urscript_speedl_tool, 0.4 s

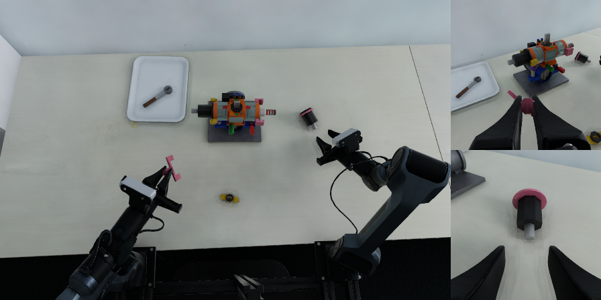R 340 954 390, -45 43 79, 87 -1 50, 43. L -143 784 220, 43 23 87, 89 0 -45, 14. Camera 993, 1 94 34, 100 -1 0

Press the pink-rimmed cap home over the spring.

speedl(in_tool([0.004, 0.006, 0.067, 0.00, 0.00, 0.00]), a=5) # right
rq_move(148) # right
speedl(in_tool([0.000, 0.000, 0.000, 0.00, 0.00, 0.00]), a=5) # left
rq_move(255) # left
